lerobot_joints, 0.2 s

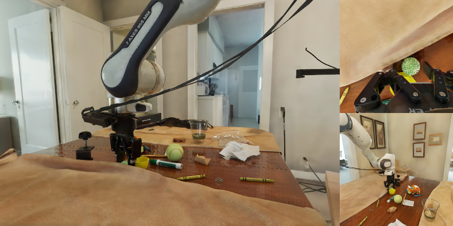R joints 24 41 -12 -100 11 140 105, 645 152 24, 0 0 -100, 99 -13 0, 61. Camera 187 530 250, 59 -80 -11, -80 -59 -2
{"j1.pos": 24.1, "j2.pos": 41.4, "j3.pos": -11.9, "j4.pos": -99.8, "j5.pos": 11.0, "j6.pos": 139.6, "j7.pos": 104.5, "grip.pos": 69}

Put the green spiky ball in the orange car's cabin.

{"j1.pos": 23.5, "j2.pos": 41.9, "j3.pos": -11.5, "j4.pos": -99.1, "j5.pos": 11.0, "j6.pos": 139.4, "j7.pos": 104.5, "grip.pos": 70}
